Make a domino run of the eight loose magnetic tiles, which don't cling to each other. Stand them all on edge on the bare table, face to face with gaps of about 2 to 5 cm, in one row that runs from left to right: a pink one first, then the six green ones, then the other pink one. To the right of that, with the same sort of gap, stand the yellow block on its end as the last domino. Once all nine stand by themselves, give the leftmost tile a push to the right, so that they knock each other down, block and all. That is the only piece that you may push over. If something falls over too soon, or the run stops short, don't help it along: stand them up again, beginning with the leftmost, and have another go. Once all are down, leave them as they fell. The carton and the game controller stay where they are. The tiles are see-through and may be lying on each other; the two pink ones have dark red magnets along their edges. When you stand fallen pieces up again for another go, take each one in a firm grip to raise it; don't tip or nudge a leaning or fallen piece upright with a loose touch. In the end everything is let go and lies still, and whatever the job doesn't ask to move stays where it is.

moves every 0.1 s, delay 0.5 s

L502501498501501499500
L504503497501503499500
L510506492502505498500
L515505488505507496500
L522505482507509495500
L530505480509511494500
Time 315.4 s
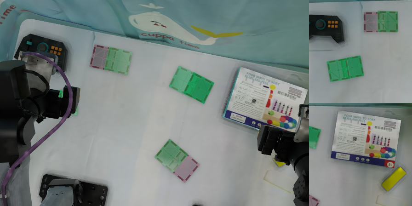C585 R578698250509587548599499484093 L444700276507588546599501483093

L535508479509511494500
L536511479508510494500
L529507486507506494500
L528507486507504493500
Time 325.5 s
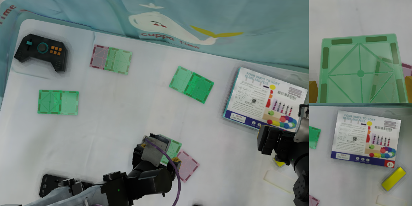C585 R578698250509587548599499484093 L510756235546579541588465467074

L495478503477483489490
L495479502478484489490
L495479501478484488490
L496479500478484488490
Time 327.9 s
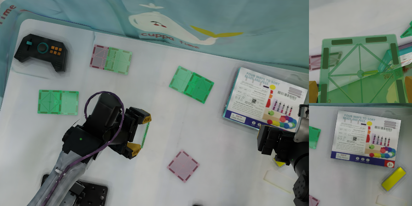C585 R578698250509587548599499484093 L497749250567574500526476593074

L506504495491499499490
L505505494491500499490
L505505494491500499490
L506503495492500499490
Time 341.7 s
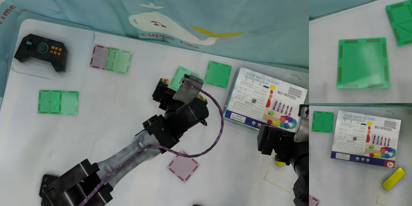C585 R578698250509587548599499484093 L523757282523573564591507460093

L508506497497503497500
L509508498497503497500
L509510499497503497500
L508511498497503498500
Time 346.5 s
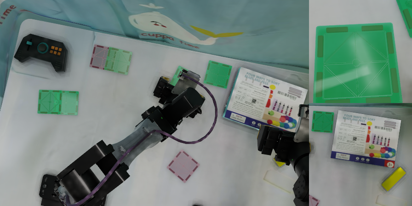C585 R578698250509587548599499484093 L526771285529577557590499456093

L499500500500500500469
L499500500500500500469
L499500500500500500485
L499500500500500500489
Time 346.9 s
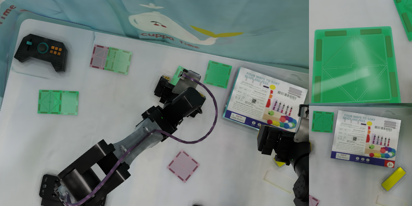C585 R578698250509587548599499484093 L527771285529577557590499456093

L499500500500500500489
L499500500500500500489
L499493499
L498485499
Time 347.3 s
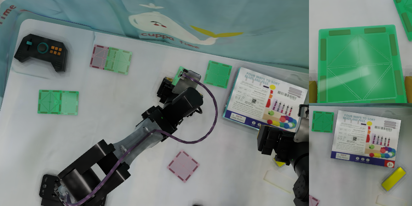C585 R578698250509587548599499484093 L527771285529577557590499456074

L496477497
L494470496
L492463494497497498490
L492457494495494495490
L491456493490489491490
L490455492487485488490
L488456490484482486490
L486458486482481485490
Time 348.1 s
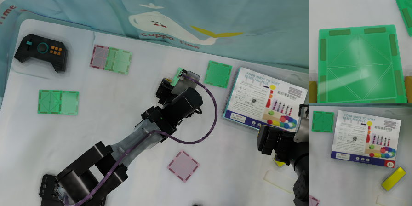C585 R578698250509587548599499484093 L525769283528578556590500455074

L484461484481481485490
L483462482480481485490
L483463480480481485490
L483462479480481485490
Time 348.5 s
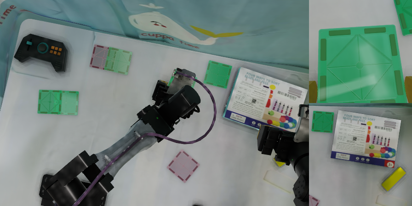C585 R578698250509587548599499484093 L522762282528582551593492463074

L482464477480481485490
L481464477480481485490
L481467476480481485490
L480469475480481485490
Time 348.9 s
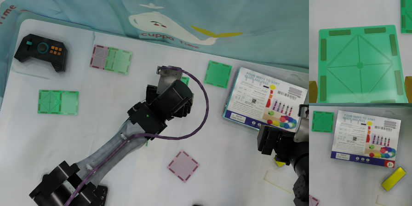C585 R578698250509587548599499484093 L516754278529587539596474485074

L480472474479481485490
L479476472479482486490
L478483469478482487490
L478487467476483487490
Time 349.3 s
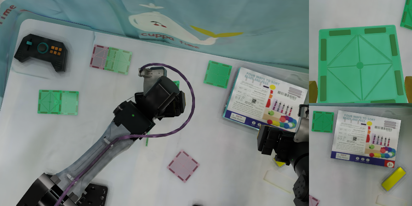C585 R578698250509587548599499484093 L510747273534590528592462508074

L479489467476483487490
L480489469477483487490
L482491469477483486490
L483492469477483486490
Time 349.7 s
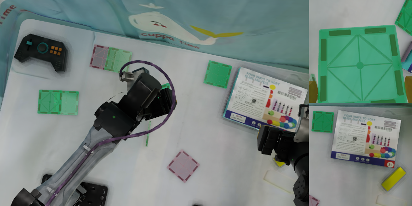C585 R578698250509587548599499484093 L505741270542588522584454528074

L485494471477483486490
L487495472477484486490
L489496473477484485490
L491498474477484485490
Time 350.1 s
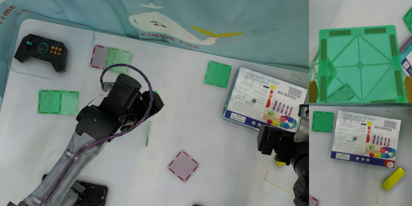C585 R578698250509587548599499484093 L497740263550586512570452554074

L493499475477484485490
L496499478477484484490
L499500482478484484490
L501501486479484484490
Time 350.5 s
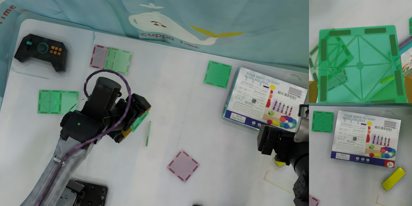C585 R578698250509587548599499484093 L492741259557582506555456571074

L504502489483486485490
L506502492486488487490
L507498494491492489490
L507497497492494492490
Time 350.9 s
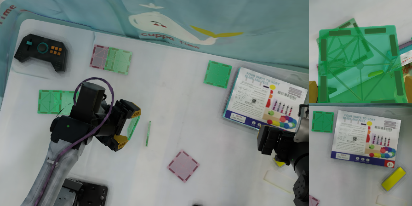C585 R578698250509587548599499484093 L488746254566575499535470589074

L506497498492496495490
L505500497491498496490
L504502495490498497490
L504502494491499498490
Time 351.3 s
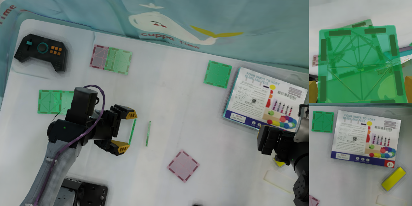C585 R578698250509587548599499484093 L488750251573568497522481596074

L504501494491499498490
L504501494491499498490
L504499494492499498490
L504496495494499497490
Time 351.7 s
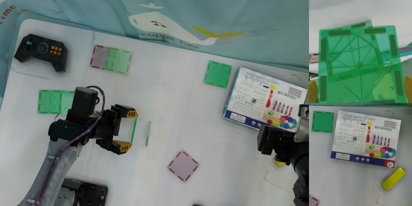C585 R578698250509587548599499484093 L489752252574567497519484597074

L504494495495499497490
L504494494495499497490
L504494494495499497490
L504494494495500497490
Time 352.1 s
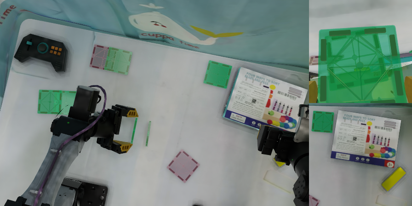C585 R578698250509587548599499484093 L489754252573567493519489598074

L504494493495500497490
L504494493495500497490
L504494493495500497490
L504494493495500497490
